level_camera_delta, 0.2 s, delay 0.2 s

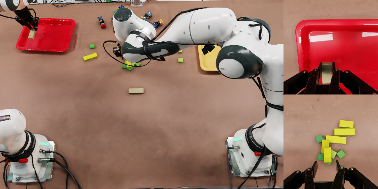R -88 915 639, -1 99 14, 100 0 9, 52. L -689 953 884, -4 100 0, 100 4 -6, 29. Camera 1016, -1 91 41, 100 1 0

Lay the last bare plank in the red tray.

R501500502500500500501 L487512504500501495471
